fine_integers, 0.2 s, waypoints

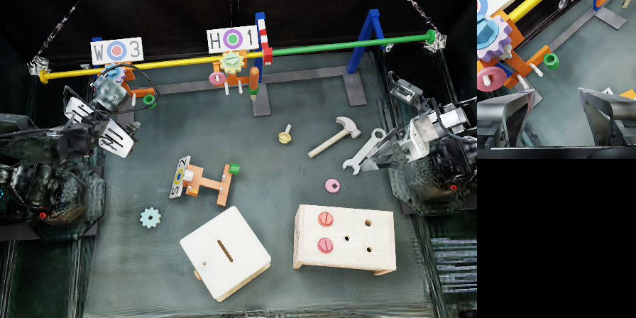R -30 -243 262, -8 78 -62, -55 48 68, 64. L 114 257 237, 63 -32 -71, -61 -76 -20, 50. Camera -309 23 1003, 37 -1 -93, -6 -100 -2
-3002,-24281,26178,-8257,25491,12663,6360,11361,25653,23676,26360,-10477,11674,5030

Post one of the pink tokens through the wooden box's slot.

-2991,-24065,26093,-8309,25440,12511,6360,11751,27636,25977,28174,-9284,15123,5022
